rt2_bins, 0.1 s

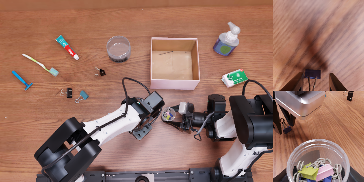R 229 -93 32, 24 92 -30, 97 -25 -1, 50. L 185 35 24, -1 0 -100, -75 -67 0, 30. Camera 25 32 908, 33 0 -94, -3 -100 -1

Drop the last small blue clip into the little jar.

0 128 128 128 128 128 128 130 128 128 126 128 128 128 173
